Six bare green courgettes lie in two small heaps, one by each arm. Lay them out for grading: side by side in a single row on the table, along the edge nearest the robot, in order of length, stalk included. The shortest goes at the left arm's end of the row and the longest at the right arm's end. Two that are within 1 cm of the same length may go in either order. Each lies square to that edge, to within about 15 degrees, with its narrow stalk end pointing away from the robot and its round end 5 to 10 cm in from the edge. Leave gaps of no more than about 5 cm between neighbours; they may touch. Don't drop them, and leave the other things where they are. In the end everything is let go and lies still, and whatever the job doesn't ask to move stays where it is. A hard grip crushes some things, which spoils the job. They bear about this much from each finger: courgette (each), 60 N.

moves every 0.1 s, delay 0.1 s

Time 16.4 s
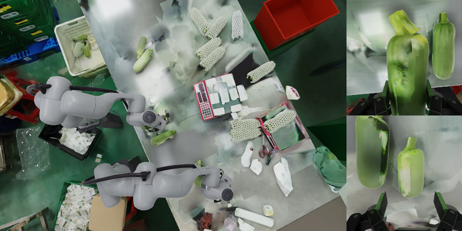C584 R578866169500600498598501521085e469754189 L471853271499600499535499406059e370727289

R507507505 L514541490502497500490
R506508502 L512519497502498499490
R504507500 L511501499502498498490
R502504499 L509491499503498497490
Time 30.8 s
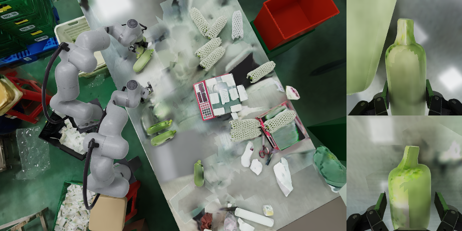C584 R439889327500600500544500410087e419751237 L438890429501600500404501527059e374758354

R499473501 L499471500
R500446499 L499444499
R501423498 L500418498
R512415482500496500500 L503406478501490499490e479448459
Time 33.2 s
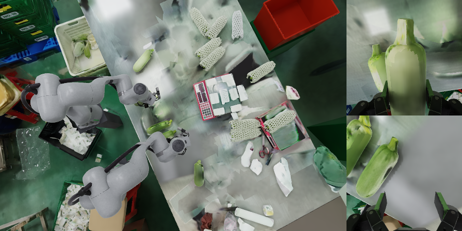C584 R510860233497600500591502459087e426726188 L452862311496600499530500405059e364725292

R559495434500484498500 L498514493501489497490
R562497435500484498500 L499507503500495498490
R563500435499484499500 L501502506501497498490
R564502434499484500500 L501500507501498497490
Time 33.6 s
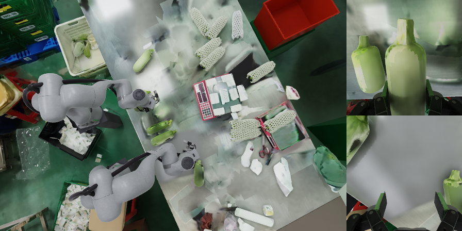C584 R524858211499600501597501474087e430727185 L451866306497600499541500409059e365725292

R564504434498484500500 L502499507502498497490
R565508433498484500500 L500499506
R565512433498484500500 L498500504
R555522445498486500500 L497500502
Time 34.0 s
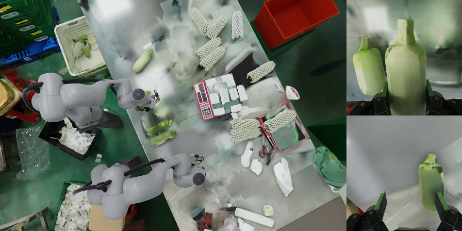C584 R540859191500600502599500489087e440731186 L452866307499600499543500410059e365725292

R546529458498489500500e549529503 L498499501
R531524478498493501500e535522503 L498498501
R522515493499495500500 L499497501
R517504501499497499500 L499497501
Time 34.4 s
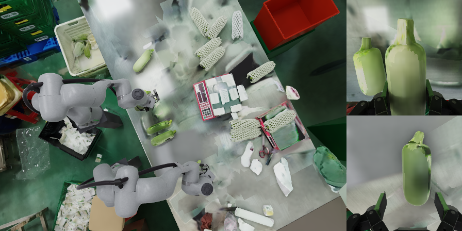C584 R550867177498600500600502498087e451737187 L452867307499600499543500410059e365725292

R514497503500497498500 L499497501
R512494502 L499498501
R511495500
R509496500
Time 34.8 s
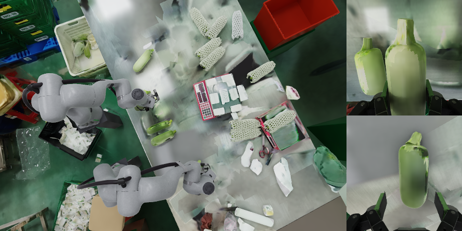C584 R552868178498600500600502500087e453738187 L452866307500600500543500410059e365725292

R506499499
R503501498
R501502498
R500502498
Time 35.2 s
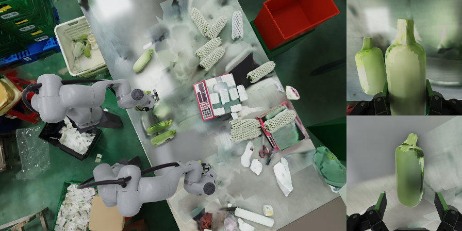C584 R553867178500600500600500501087e453738187 L452866307500600501543501410059e364725291

R500501498
hold
hold
hold
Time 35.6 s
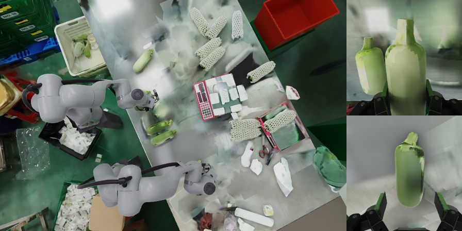C584 R554867178499600500600501501087e453739187 L452866308500600501543501410059e364725291

hold
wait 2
R501514501 L502515499499502501490
R502529501 L503530498499503501490
R503541500 L504544497498502500490
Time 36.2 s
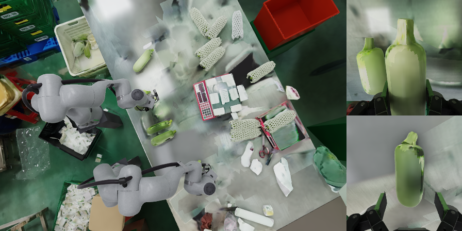C584 R554868178499600501600501501087e454739188 L451867308499600503542503409059e365725293

R504548500 L506555493495501500490
R503544501 L506555491494500500490
R503537502 L505551492493500500490
R503527502 L506541492494500500490
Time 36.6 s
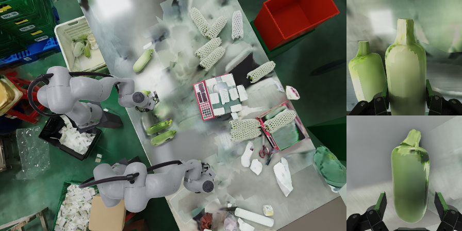C584 R553881177499600499600501501087e460744190 L450878309499600504540504409059e373728303

R502520503 L508532492496500500490
R501515503 L507523493
R500512503 L506517493
R500508503 L505512494
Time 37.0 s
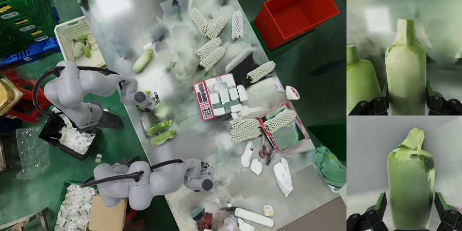C584 R553887177499600499600501501087e463748191 L451887308498600501541502409059e380732311

R500505503 L504509495
R500503503 L504507495
R501501503 L504507495
R500501502 L503507495
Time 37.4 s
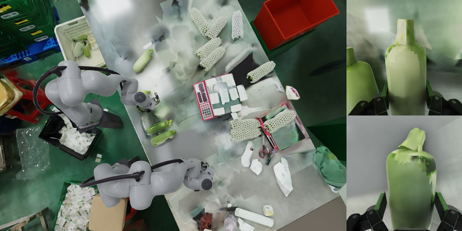C584 R553889177499600499600501501087e464749191 L451888308499600501540502409059e381733311

L502506496
L501504498
hold
R498499501500500500460 L500500501500500500517
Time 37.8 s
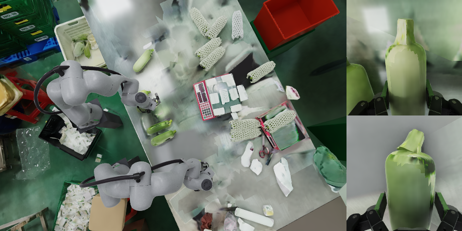C584 R554889177500600500600500501087e464749190 L452889307499600500540500408059e383734312

R498499501500500500460 L500498501500500500517
R498499501500500500460 L500498501500500500517
R499499500500500500460 L499498501500500500512
R499499500500500500460 L496499500
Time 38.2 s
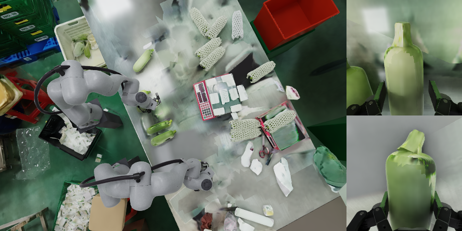C584 R554889178499600500600501501074e464749190 L453889307499600500541500409076e383734313

R499499500500500500460 L494500499
L494500499
L494500499
L494500499
L495500500
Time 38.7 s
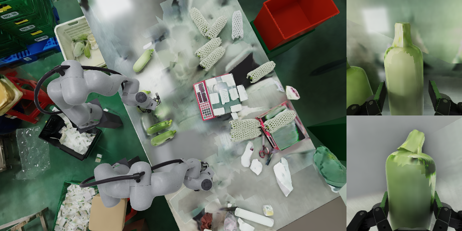C584 R554889178500600500600500501074e464749190 L453889307499600500541500409076e383734313

L497499500
R499485500 L499485501
R499471500 L500472501
R498443501 L499447503
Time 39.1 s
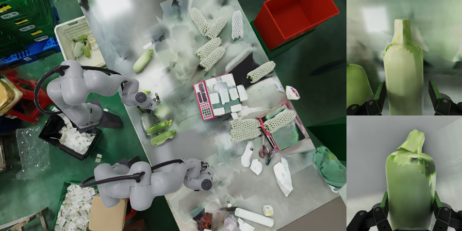C584 R554889178500600500600500501074e464748190 L452889306499600499541499409076e381733311

R497416502 L497428505
R484405514499504501490 L493422524503498500500
R471404528499510500490 L490423541505496499500
R453429547498515500490 L488442563505492499500
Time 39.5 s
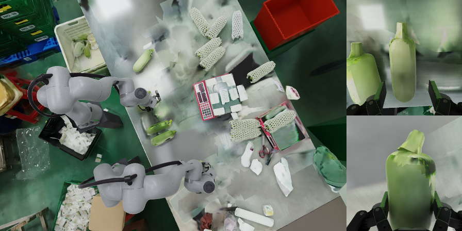C584 R554871180500600501600500500074e455741188 L453871308498600496543497410076e370727300

R440453560498519501490 L489461575503489499500
R432476566498521501490 L490482582500487499504
R432488566498522501490 L493496583497487499500
R435492564498522500490 L497502584496487500506
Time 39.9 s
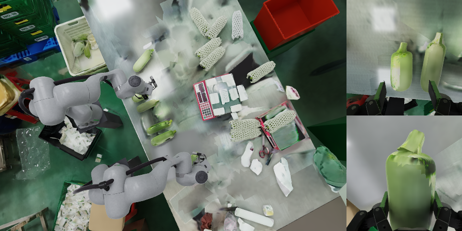C584 R538858199499600502599502483074e439730187 L447858330499600503553503415078e361724289

R440491563498522498490 L502503584496488500500
R443489564498522498490 L505505585495488500500
R444488564499522497490 L506506586495487500500
R445487565499522497490 L505509587496486500500
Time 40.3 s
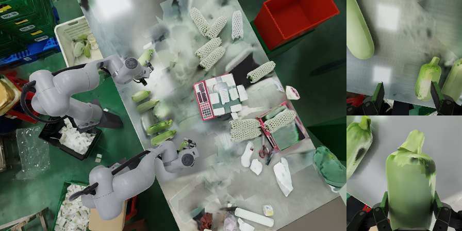C584 R518859221497600501592503462074e429727187 L443856355499600503564503423082e363725299

R446487565499523497490 L505511589496485500500
R446487565499523497490 L504516589497485500505
R448487565499523497490 L504521589497485500505
R449488566499522497490 L504531575497487501505
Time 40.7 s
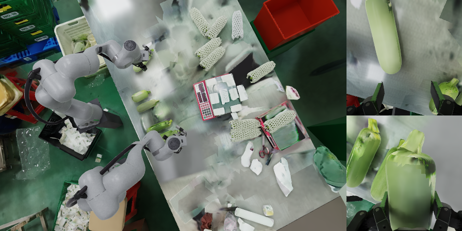C584 R499859242496600501582503443074e422725187 L441857380500600502574501433084e365728314

R449489566499522497490 L505539560497490501500e522531557
R449490568499523497490 L507534538498494501500e519525541
R449491569499523497490 L508525522499497501500
R451497571499523497490 L510515512
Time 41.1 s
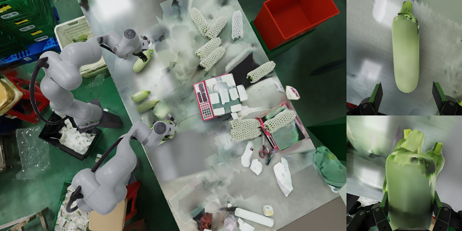C584 R481858262497600500568502427074e418725190 L440864395500600499581499441087e368734327

R454503574500523498490 L509508509
R467517563500519498490 L507506509
R479529552499515499490 L505507509
R494525534499511499490 L504508508
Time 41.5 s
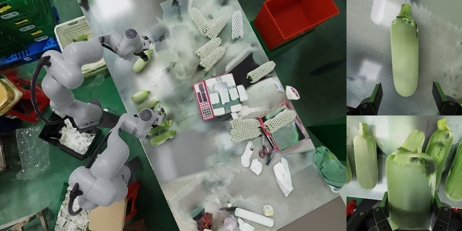C584 R463860280499600501553501415074e417726195 L441865396500600499581499441087e369735329

R505516522499507499490 L503508506
R510504516500505499490 L503507504
R511495513500504498490 L502504502
R510491512500504498490
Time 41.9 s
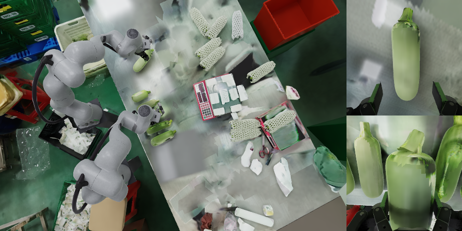C584 R461868284498600500549501413074e420728203 L442867398499600499581500441087e370736331

R510491510500503498490
R508493507 L499497499
R506497503 L499497499
R504500500 L498497499
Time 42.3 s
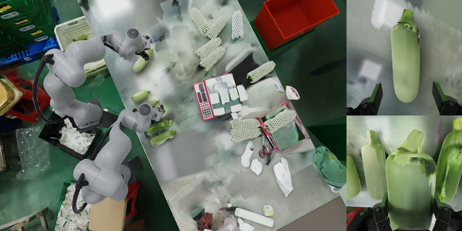C584 R462865287499600501547502412074e420729203 L443868398500600499581500441087e371737332

R502502498 L498497499
R500503499 L498497498
R499502499 L498497498
L498497498
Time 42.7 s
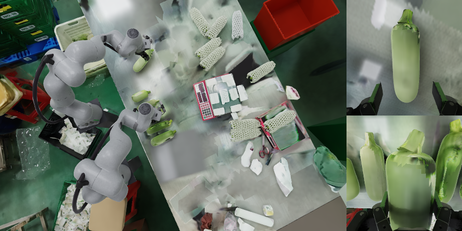C584 R463865287500600500546500411074e421729203 L443868398500600499581500441087e371737331

L498498498
L498499498
L498500497
L498500497
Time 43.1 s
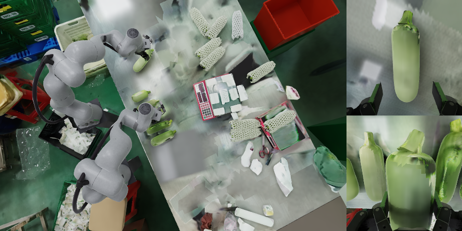C584 R463865287500600500546500411074e421729204 L443867399500600500581500441087e370737331

L498500497
L499500498
hold
hold
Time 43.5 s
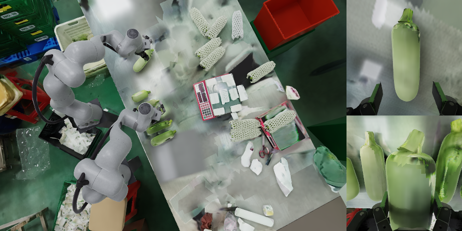C584 R463865287500600500547500412074e421729204 L442867398499600500581500441087e370737331

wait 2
R500514502500502500490 L502515502
R500529503500504500490 L503530504499501500500
R501543504501503500490 L504543505
R502554505 L505553506
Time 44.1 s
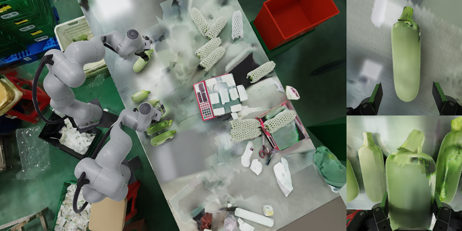C584 R463868287500600500545500411074e422730205 L442869397499600500580501441087e371737332

R502553503 L505552507
R501547502 L505546506
R501535502 L505536506
R501525503 L505528507
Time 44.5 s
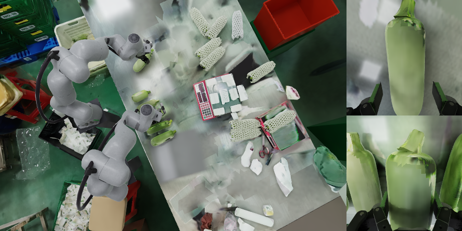C584 R463882287499600500544500410074e426735214 L441882397499600498580500440087e373742338

R501517502 L505522507
R500512501 L504520507
R501508500 L504516507
R501505500 L504513508
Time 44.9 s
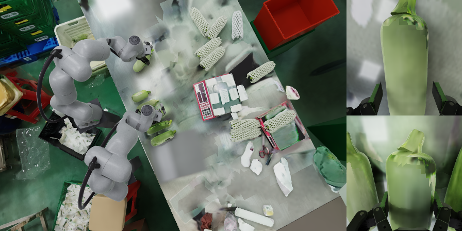C584 R463887287499600499544500410074e428737217 L441887396499600498580500440087e375744340

R501504500 L504511508
R501504500 L504509508
R500504500 L505509508
R500504500 L505509508
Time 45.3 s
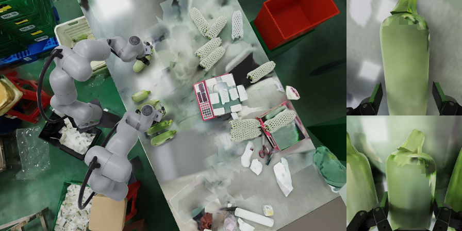C584 R463887287499600500544500410074e428737217 L441887396499600498580500440087e375745340

R500504500 L505508507
R499503499 L504507505
R499502498500500500514 L503504503500500500460
R499500498500500500514 L501501501500500500460
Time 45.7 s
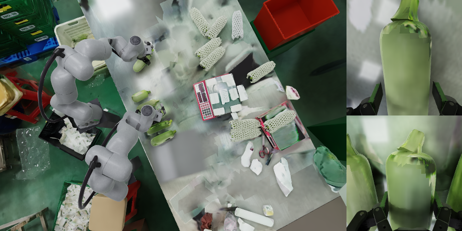C584 R463888287500600500544501410074e428738218 L442890398499600499580500440087e376747342

R499499498500500500514 L500499500501500500460
R499499498500500500510 L499497499501500500460
R499499497 L499497499501500500460
R499499497 L499497499500500500460
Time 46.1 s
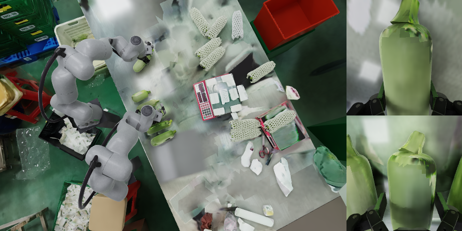C584 R463888288500600501544501410087e428738218 L443890398499600499580500440068e377747342

R499499497 L499497499500500500460
R498499497 L499497499
R498500497 L499497499
R498500497 L499497499
R499500497 L499497499
R499486498 L499483499
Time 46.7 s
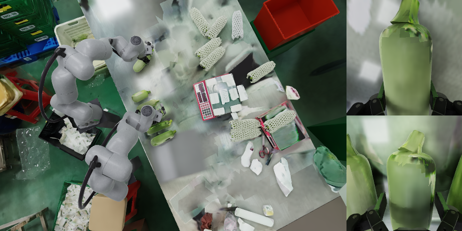C584 R463888287500600501544501410087e428737218 L443890398499600499580500440068e377747342

R499473499 L499469499
R500448498 L499442498
R501428497 L499417496
R508422482 L504407476499501500490
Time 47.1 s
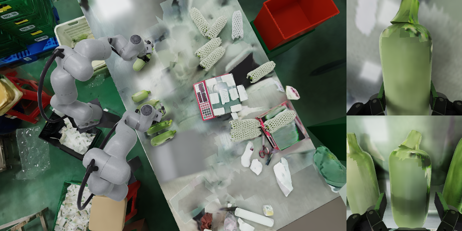C584 R463881287500600500544500410087e426734213 L443884399499600500581501441068e375744339

R516423467 L508407458499504500490
R525442446 L513431433498506499490
R532461432 L516456415498508499490
R536478424 L517479406497508500490
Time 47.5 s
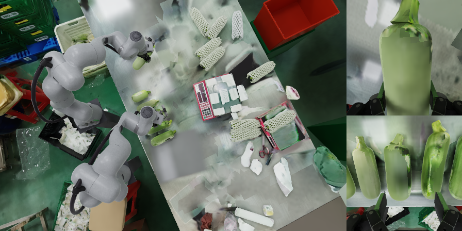C584 R468859278500600499542499409087e418726196 L448860390499600501579502439068e371734325

R537488422 L518492403497507500490
R537491423 L521495405498506500490
R537490425501497500500 L523495409499506499490
R538488426501497500500 L524493411499506498490
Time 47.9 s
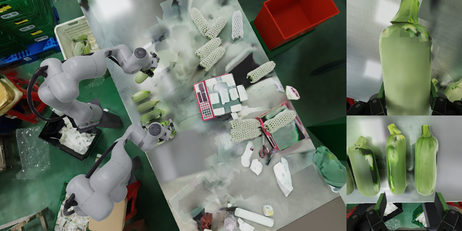C584 R480855254500600499541499409087e413723182 L455858361498600500574502432068e370729313

R538486427501497500500 L524491412500506498490
R539486427501497500500 L524490413500506498490
R539486427502497500500 L524490413500506499490
R540486427502497500500 L525490413499505499490
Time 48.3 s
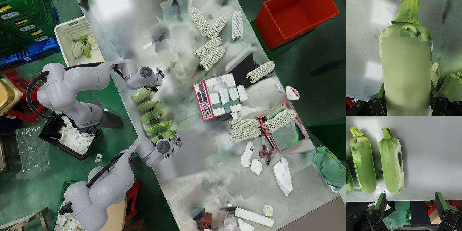C584 R491852231499600499541499409087e410723173 L463859334498600500568502427068e371728305

R540486427501497499500 L525491413499505499490
R541486427501497499500 L526492414499506499490
R542486427501497499500 L528492414499506499490
R545484427501497499500 L531493415499506499490
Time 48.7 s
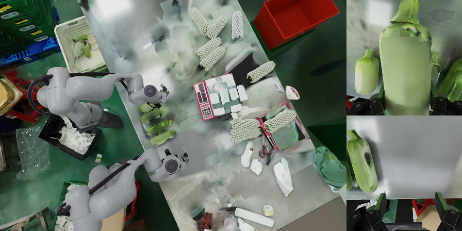C584 R501849208499600500541500409087e408723168 L470858307498600500564501423068e372727300

R548484426500497499500 L534494415499507500490e526510497
R549484425499497500500 L536496414498507500490e534514500
R551486423499497500500 L537498413498507501490
R553489422498497500500 L537499414498507502490
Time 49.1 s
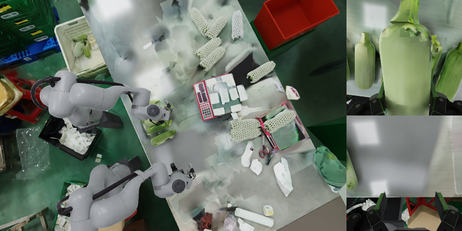C584 R511845185500600502542502409087e408724166 L477856280501600501558501419068e377729297

R555491421498497501500 L538500415498507502490
R551493432498497501500 L539501416498506502490
R547495443498498502500 L540502415498506502490
R536498465498498501500 L540507415498506502490
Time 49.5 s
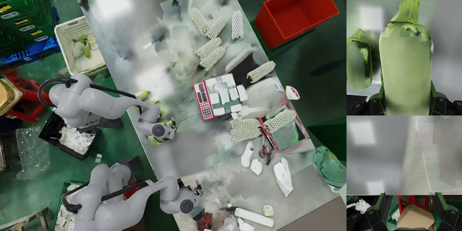C584 R522841162501600501542501409087e414724167 L485856254501600501552500415068e388735295

R527500483 L540512415498506502490
R520501495 L534523431499505502490
R516500500 L529532447499503502490e545543478
R515499501502497500500 L522525471499501502490
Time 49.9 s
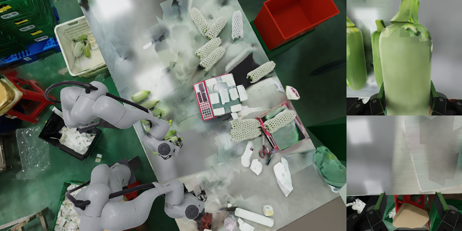C584 R527841156500600499542499409087e420724169 L492861229501600500546500411068e402744290

R513499500 L517514489
R509501499 L515501499
R505502498 L512492503
R502502499 L510490502
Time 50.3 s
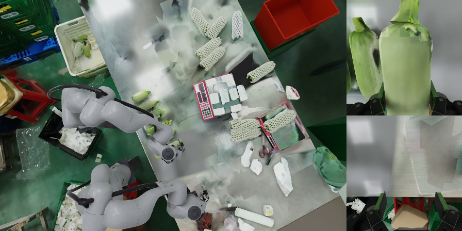C584 R530841156500600501544500410087e422725171 L495868224499600500546500411068e408751286

R499500500 L507491501
R498499500 L504493501
R498498501 L502496500
R498498501 L499498499
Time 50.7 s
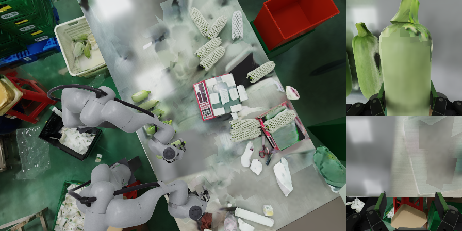C584 R530842156499600500544500410087e424725172 L498866225500600500547500412068e408751286

R498498502 L498500499
R498498502 L498501499
R498498502
R498498501
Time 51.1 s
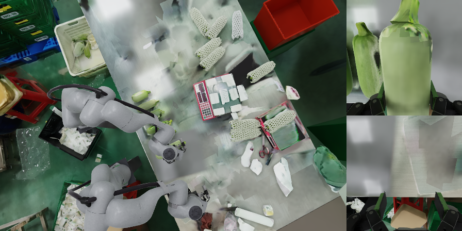C584 R530842156499600500544500410087e424725172 L497865224499600500546501411068e408751286

R498498501
R498498501
R498499501
R498500501
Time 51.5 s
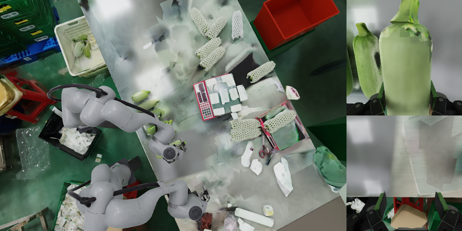C584 R530841156500600500544500410087e423725171 L497866225499600500546500411068e408751287

R498501501
R498502500
R498502500
hold
